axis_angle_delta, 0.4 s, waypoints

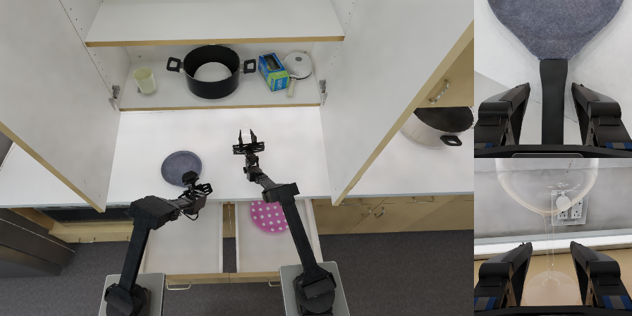R 722 -137 150, 100 7 0, -7 100 0, 44. L 468 131 39, 58 28 -77, 41 -91 -2, 48. Camera -86 -48 1179, 54 -3 -84, -7 -100 -1

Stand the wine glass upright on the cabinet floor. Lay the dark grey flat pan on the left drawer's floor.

right position: 0.0 0.0 0.0; gripper: 0.0
left position: 0.1 -0.1 0.1; rotation: -0.60 -0.63 -0.50 0.3; gripper: 0.5
